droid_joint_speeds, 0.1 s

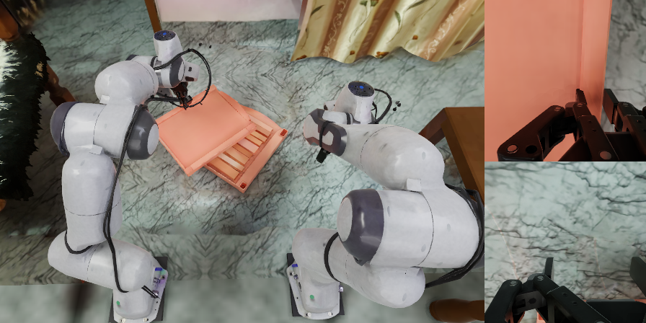R joints -10 -18 0 -156 1 137 -63, 380 -361 175, -1 0 -100, -80 61 1, 80. L joints -17 32 7 -98 -7 129 45, 657 175 115, -2 -2 -100, 79 61 -3, 25. Camera -129 -30 1114, 46 -3 -89, -3 -100 2

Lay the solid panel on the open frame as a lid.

[0.00, 0.00, 0.00, 0.00, 0.00, 0.00, 0.00, 0.10, -0.20, -0.07, 0.01, -0.12, 0.03, 0.05, -0.45, 1.00]
